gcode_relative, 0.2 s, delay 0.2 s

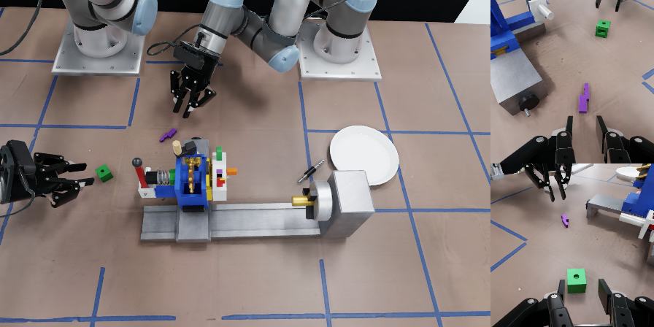R 487 -311 56, -45 69 -57, 84 54 -1, 44. L 293 -101 50, 59 -40 -70, -56 -83 0, 28. Camera 869 17 792, -49 6 -87, 2 100 5

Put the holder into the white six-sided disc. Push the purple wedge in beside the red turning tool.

T1 G91 G1 X-0.2 Y-1.3 Z-1.5 A0.3 B-0.2 C0.4 S43.8
T2 G91 G1 X0.0 Y0.0 Z0.0 A0.0 B0.0 C0.0 S28.0
